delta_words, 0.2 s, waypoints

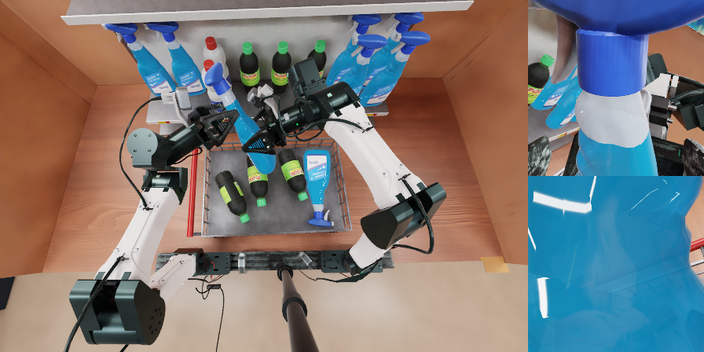R -44 477 251, -89 39 -22, 2 51 86, 88. L -83 409 286, 83 -16 53, 34 -62 -71, 78. Camera 792, -1 95 30, 100 1 0

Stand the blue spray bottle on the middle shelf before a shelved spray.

R right 0 tipaway 0 close 40 L right 5 down 1 away 6 tipaway 0 close 1
